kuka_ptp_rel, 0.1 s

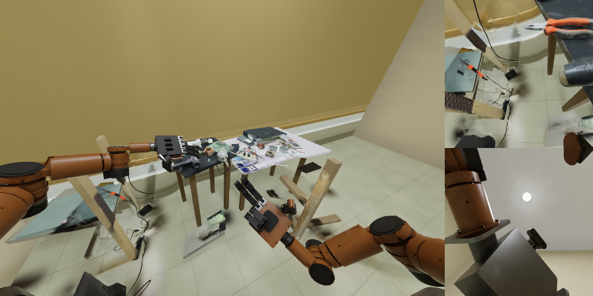R joints 129 -69 -15 68 -92 -82 122, 422 -176 229, -36 0 93, -15 -99 -5, 150, tips -94 -45 167, -184 -206 116, -160 -231 112, -37 -90 42, -19 -109 35. L joints 16 44 3 -61 -20 -21 -36, 782 277 119, 17 25 -95, 89 -45 5, 151, tips -95 46 167, -183 207 115, -160 232 111, -36 90 44, -18 109 35. Torso joints 417. Base. Camera 91 -1 657, 85 0 -53, 0 -100 0

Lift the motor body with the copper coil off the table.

SET_base({forward 3.7, left 2.4, turn_left -0.55})
